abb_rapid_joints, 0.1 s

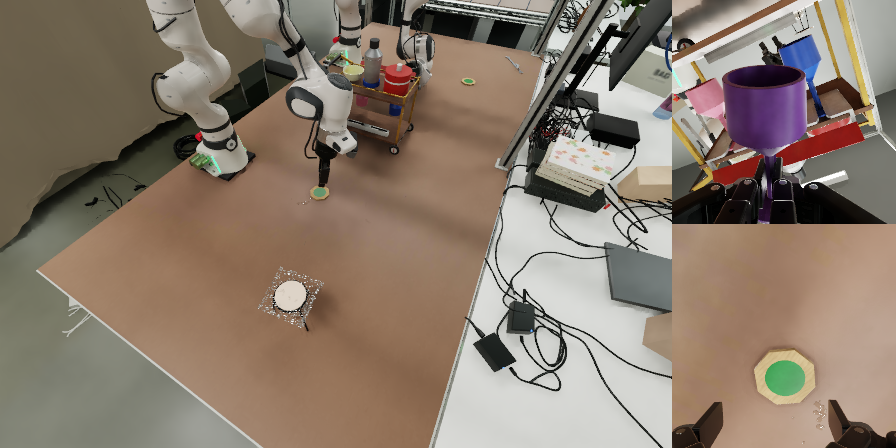R joints 2 7 5 -144 -7 140 -16, 413 -479 75, -17 -9 -98, 50 -86 0, 88. L joints 4 41 -14 -126 -93 87 8, 435 162 167, -9 -97 23, 92 1 39, 9. Camera 825 -1088 780, -30 52 -80, 87 49 -1
T_ROB_R: MoveAbsJ [2.3,7.2,5.5,-144.1,-7.1,139.9,-16.2], vmax, fine, tool0;
T_ROB_R: g_MoveTo 87.8;
T_ROB_L: MoveAbsJ [4.4,41.3,-14.5,-125.8,-92.5,86.9,7.9], vmax, fine, tool0;
T_ROB_L: g_MoveTo 9.5;

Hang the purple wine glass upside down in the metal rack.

T_ROB_R: MoveAbsJ [2.0,8.4,5.3,-145.4,-8.7,143.6,-20.2], vmax, fine, tool0;
T_ROB_L: MoveAbsJ [2.0,42.1,-20.3,-129.1,-103.1,88.7,-4.9], vmax, fine, tool0;
T_ROB_L: g_MoveTo 0.2;
